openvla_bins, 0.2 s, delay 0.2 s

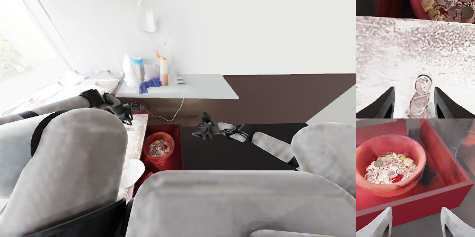R 95 69 601, -87 15 47, 25 -68 68, 45. L -276 18 612, 25 63 73, 13 73 -67, 37. Base. Camera 513, 0 -70 -71

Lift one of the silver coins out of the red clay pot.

128 128 128 128 128 128 131 151 130 126 130 132 136 86 128 128 128
